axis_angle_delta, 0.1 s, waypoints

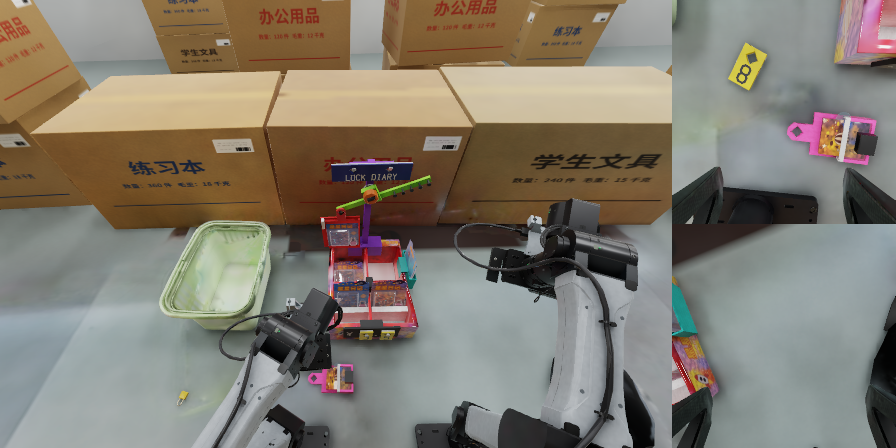R 250 -309 296, 42 -17 -89, -37 -93 0, 97. L 149 154 160, 27 7 -96, 6 -100 -5, 73. Camera -71 69 822, 68 1 -73, -1 -100 -2

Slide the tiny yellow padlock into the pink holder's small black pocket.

right position: 0.1 0.0 0.0; rotation: 0.48 -0.72 0.51 0.4; gripper: 9.8
left position: -0.1 5.2 3.9; rotation: 0.42 0.46 -0.78 5.8; gripper: 6.6
